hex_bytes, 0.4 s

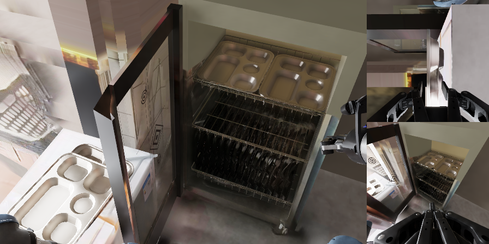R 338 610 576, -12 67 73, 98 -3 20, 0. L -448 992 546, 48 -1 87, 1 100 0, 48. Camera 1179, 0 69 72, 100 0 0

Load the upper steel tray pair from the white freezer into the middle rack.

800800800800800800FFD7D87FC9017FC81B80676B
